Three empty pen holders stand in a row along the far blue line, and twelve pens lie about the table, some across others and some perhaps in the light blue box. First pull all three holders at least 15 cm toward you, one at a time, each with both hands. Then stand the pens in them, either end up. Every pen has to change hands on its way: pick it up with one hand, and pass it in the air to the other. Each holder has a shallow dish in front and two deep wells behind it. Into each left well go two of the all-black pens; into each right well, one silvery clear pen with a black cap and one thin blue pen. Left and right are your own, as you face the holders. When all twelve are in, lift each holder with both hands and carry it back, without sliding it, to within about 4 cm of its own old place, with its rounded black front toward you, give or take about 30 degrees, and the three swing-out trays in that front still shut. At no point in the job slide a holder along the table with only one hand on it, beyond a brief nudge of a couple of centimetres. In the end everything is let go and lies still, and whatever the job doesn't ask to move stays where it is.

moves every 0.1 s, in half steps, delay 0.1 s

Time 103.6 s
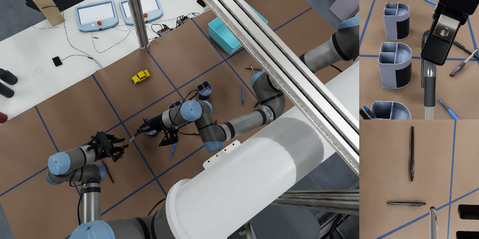C572 R457756319425566492441429461010 L441765308559571539555499417032

hold
R498510506504500495490
R488532524511500483490
R479560553524498465490
R475584586535498446490
R483598621543498426490
R501596646546498413490
R524582660542498405490
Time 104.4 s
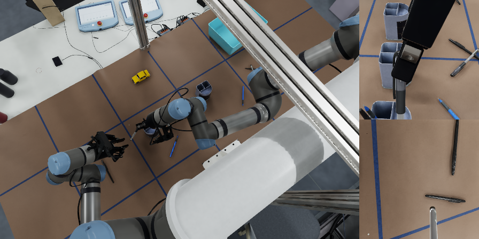C572 R455766328441581502429448453010 L441765308559571539555500417032

R543556658537500406490
R555532641529502415490
R551512607521502434490
R538500570513502456490
R524496540508502475490
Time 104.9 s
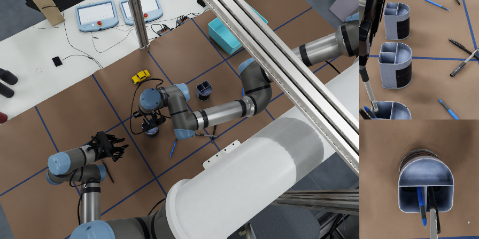C572 R461776350482597518415494447010 L441765308559571539555500417032

R512494520503500487490
R504494508
R500494503
R497494500
R497496497
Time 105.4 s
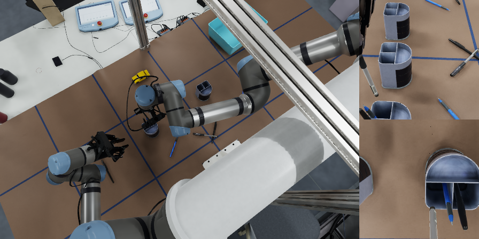C572 R463776354490597520415502447010 L441765308559571539555499417032

R497496497
hold
hold
hold
hold
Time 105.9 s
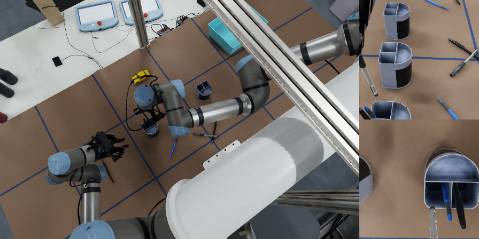C572 R463775354490597520415502447010 L441765308559571539555499417032

L497504500498496499500
L493516502490484497500
L486538501475466495500
L474564500460444492500
L462592489444422493500
L446620474431402492500
L430644450422386497500
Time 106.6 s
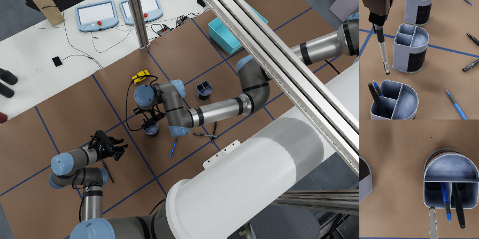C572 R463775354490597520415502447010 L439770308555574539568489427032

L413660420415376505500
L399666390412370513500
L390662360414372520500
L386648336417378528500
L388626325425388534500
